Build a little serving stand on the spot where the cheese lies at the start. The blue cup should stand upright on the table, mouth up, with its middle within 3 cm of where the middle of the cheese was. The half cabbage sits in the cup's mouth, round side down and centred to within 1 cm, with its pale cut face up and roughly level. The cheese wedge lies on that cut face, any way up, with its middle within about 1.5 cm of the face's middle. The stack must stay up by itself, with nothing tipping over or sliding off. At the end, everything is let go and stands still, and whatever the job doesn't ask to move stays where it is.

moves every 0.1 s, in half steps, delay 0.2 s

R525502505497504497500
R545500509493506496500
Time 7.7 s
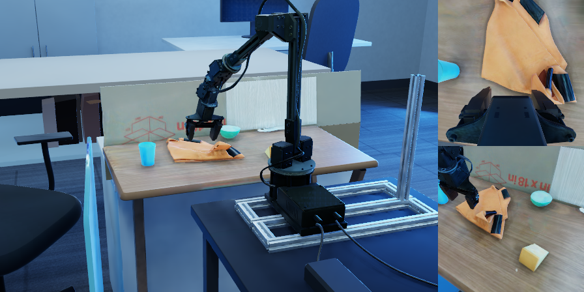C518 R490596558478595523409489461056

R561500515491508495500
R571504516488512495500
R572504514488514495500
R542500509496510499500
R542500509496508499500
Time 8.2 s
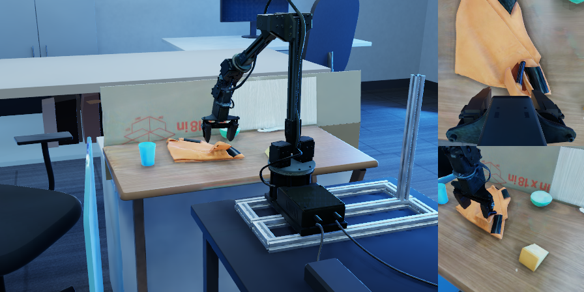C518 R504598561487598516406493467056

R559502511490508497500
R574502516488514495500
R546500511494510498500
R545500509494508498500
R556500514491506495500
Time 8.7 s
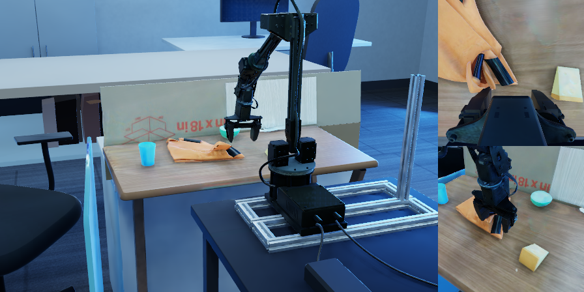C518 R518599563492599510403495475056

R563502519494510495500
R549502516495508496500
R539500510494506498500
R533500510497504497500
R531500510497504497500
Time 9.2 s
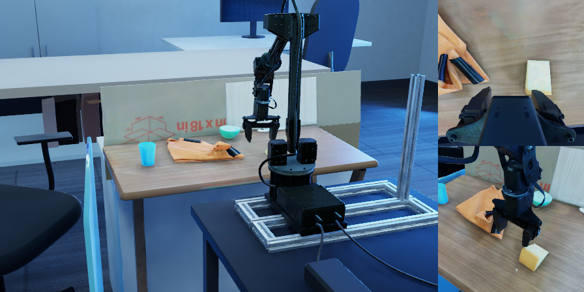C518 R530599565497600503402497481056

R525500508
R519500508498500499500
R518498507
R515498507500502500500
R515498507500502497500
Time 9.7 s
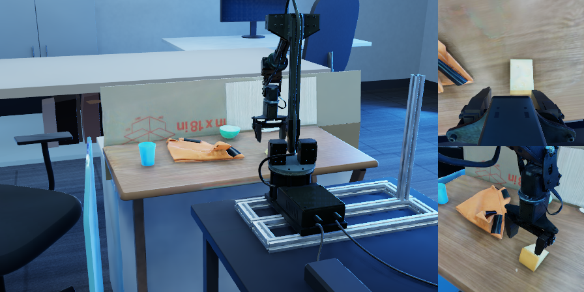C518 R536600566499600500401499483056

R515500507
R510500506
R507498504
R503496505
R502496504
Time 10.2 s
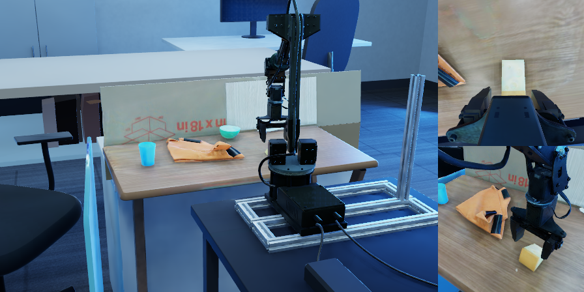C518 R538600567500600499401500485056

R502496504
R502498504
hold
hold
hold
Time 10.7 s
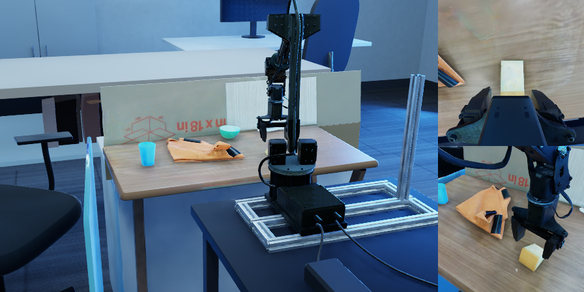C518 R538600567500600499401500484056

R500518500
R503538497
R501546496
R501546493
R501534493
R499524492
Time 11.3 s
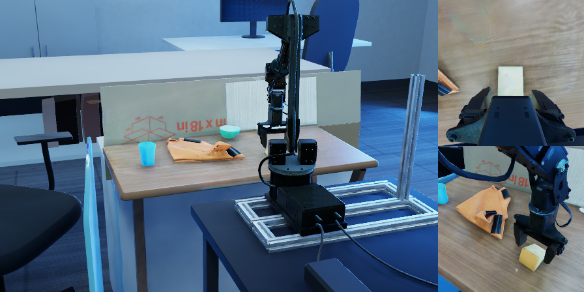C518 R539607569500600501401501484056

R498514496
R498506496
R498502496499500502494
R498502496499500502494
R498504496497500500488
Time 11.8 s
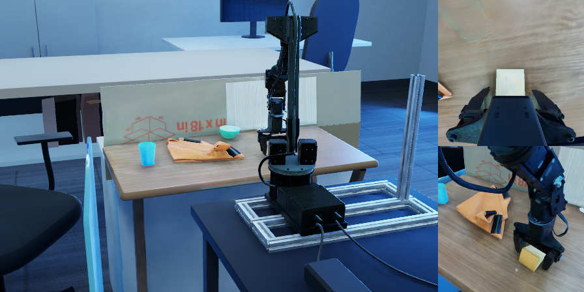C518 R539609568501600500401501483054

R500504497500500500488
R500502497500502500488
R500500497500500500488
R498500499500500500488
R498500499500500500488
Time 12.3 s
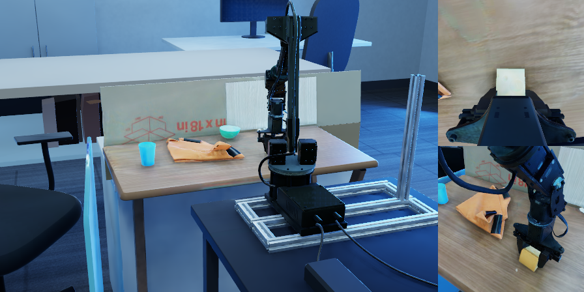C518 R539610568501600500401501483036

R500500500500500500494
R498500499500500500494
R500488500500500500494
R500474500500500500504
R500462500
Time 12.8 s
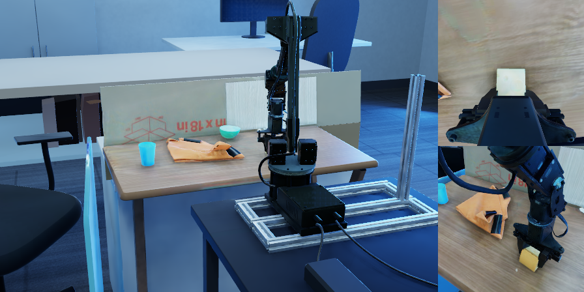C518 R539610568501600500401501483036

R500452503
R499468504
R499484510
R500494506
R500494506
